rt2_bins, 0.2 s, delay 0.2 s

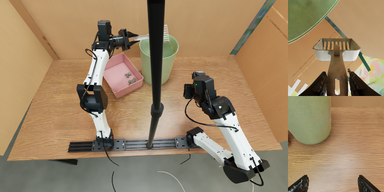R 223 -211 309, 81 -1 -58, -1 -100 0, 50. L 481 63 409, 41 -89 -17, 69 18 70, 21. Camera -189 48 909, 51 -2 -86, -3 -100 0

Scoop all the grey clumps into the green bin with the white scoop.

0 128 128 128 128 128 128 115 129 128 127 144 95 121 255
